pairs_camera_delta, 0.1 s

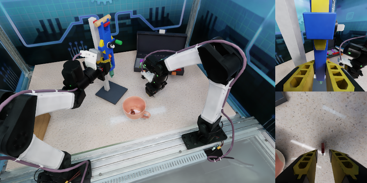R 85 4 882, -15 50 85, 76 -49 42, 30. L -142 -140 704, 50 -66 56, 86 38 -33, 22. Camera 694, 0 -66 -75

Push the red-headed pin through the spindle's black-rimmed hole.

R: position x=-3 y=+7 z=+11 rotation rx=+0.9 ry=-0.9 rz=+0.7 grip=-1 | L: position x=+0 y=+0 z=+0 grip=-22
